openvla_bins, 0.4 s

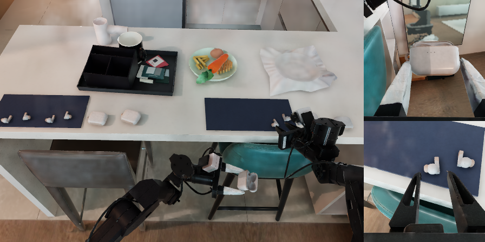R 326 20 889, -28 -43 86, 95 -23 19, 34. L 175 177 809, 98 12 -19, -21 77 -60, 60. Camera 751, 2 -61 -79

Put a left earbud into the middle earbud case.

127 128 130 128 128 128 89 128 128 128 128 128 128 48
